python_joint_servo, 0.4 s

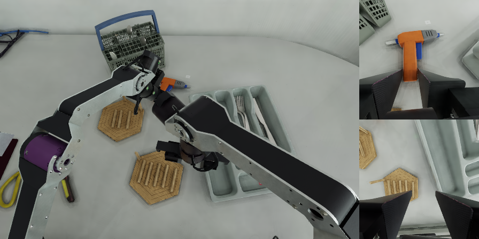R joints 42 107 83 -66 0 53, 255 -64 117, 0 -1 -100, -17 -99 1, 53. L joints -24 145 116 -35 1 4, 535 56 18, 40 -20 -89, -46 -89 0, 28. Camera 104 -37 634, 48 1 -88, 2 -100 0
right.servo_j([0.737, 1.859, 1.452, -1.154, -0.004, 0.916])
right.gripper.move(0.053)
left.servo_j([-0.416, 2.527, 2.030, -0.614, 0.019, 0.065])
left.gripper.move(0.028)

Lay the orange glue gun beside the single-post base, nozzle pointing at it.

left.servo_j([-0.417, 2.452, 2.050, -0.714, 0.019, 0.065])
left.gripper.move(0.000)
